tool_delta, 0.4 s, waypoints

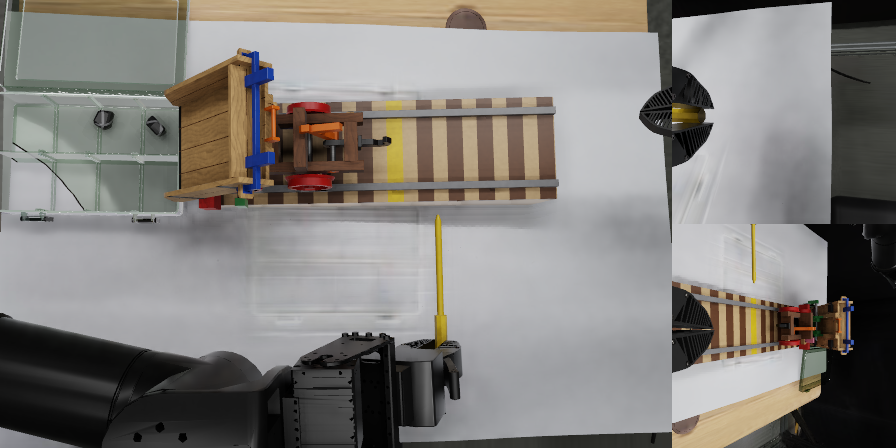R 344 505 138, -86 50 -2, -2 0 100, 0. L 165 605 -94, 55 83 8, -83 56 -1, 11. Camera 699, 9 99 7, 100 -9 0

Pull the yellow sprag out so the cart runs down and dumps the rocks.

R500500500500500500500 L503508512485501501489
